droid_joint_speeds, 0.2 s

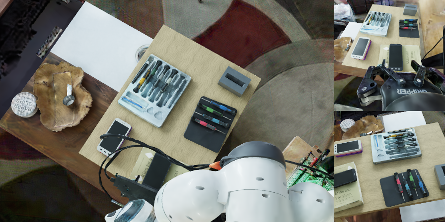R joints 8 30 30 -131 -66 119 -21, 416 173 339, 23 -61 -76, -94 -34 -1, 88. Camera 331 192 1643, 16 -17 -97, -74 -68 0

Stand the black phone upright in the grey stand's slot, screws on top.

[0.02, 0.12, -0.11, 0.03, -0.11, 0.06, 0.07, 0.00]
